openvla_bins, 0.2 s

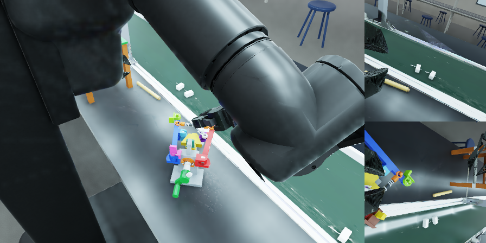R 53 -9 843, -45 4 89, 79 -46 42, 23. L -210 -204 1030, 64 1 77, -14 98 10, 27. Camera 717, 0 -75 -66

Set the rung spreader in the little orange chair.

125 138 117 129 159 163 63 95 120 133 154 113 98 72
